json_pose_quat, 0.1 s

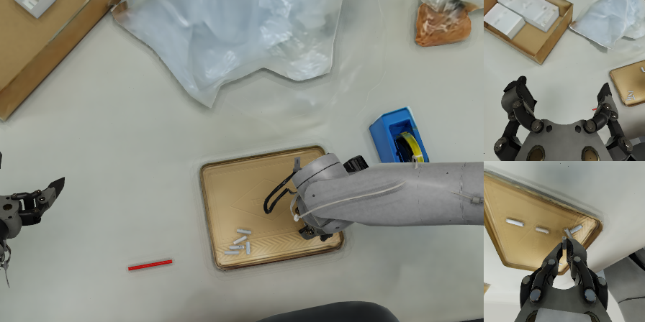R 344 -109 43, -1 1 -100, -93 -38 0, 7. L 457 340 262, 78 -22 -59, -28 -96 -1, 121. Camera 192 43 1201, 24 -4 -97, -16 -99 0
{"right": {"position": [0.344, -0.109, 0.043], "rotation": [0.002, -0.829, 0.559, 0.006], "gripper": 0.007}, "left": {"position": [0.457, 0.340, 0.262], "rotation": [0.060, 0.882, -0.128, 0.449], "gripper": 0.121}}

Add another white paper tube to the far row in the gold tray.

{"right": {"position": [0.360, -0.104, 0.044], "rotation": [0.000, -0.871, 0.492, 0.000], "gripper": 0.001}}
